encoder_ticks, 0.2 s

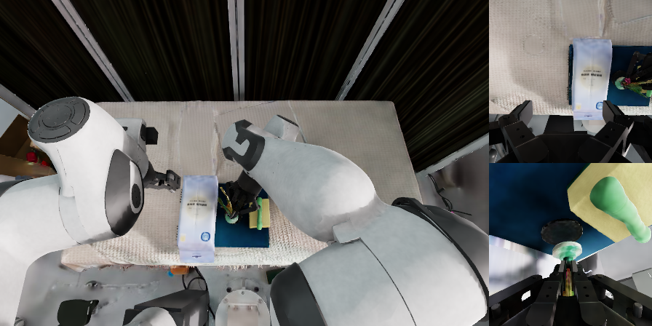R joints 41 27 -18 -124 49 109 -12, 350 48 73, -60 40 -69, -65 -75 12, 6. L joints 29 -43 -30 -154 -23 116 -33, 349 226 291, 5 -1 -100, 7 -100 1, 85. Camera 185 6 879, 38 2 -93, 6 -100 1
2515,2356,1841,643,2601,3284,1912,6,2377,1554,1701,292,1782,3366,1668,85

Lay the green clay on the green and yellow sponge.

2509,2369,1843,650,2607,3288,1895,0,2383,1560,1704,293,1798,3343,1670,85
